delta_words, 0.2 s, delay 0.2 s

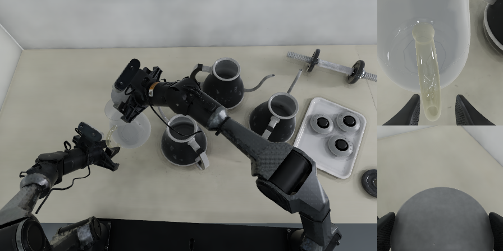R -185 603 360, -71 59 37, 45 -2 89, 88. L -270 768 262, 37 78 51, 82 -2 -57, 35. Camera 869, -3 92 40, 100 3 0

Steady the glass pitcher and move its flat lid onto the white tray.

R right 59 up 15 away 17 tipaway 3 cw 7 close 14 L left 7 up 7 near 4 tipleft 1 open 1
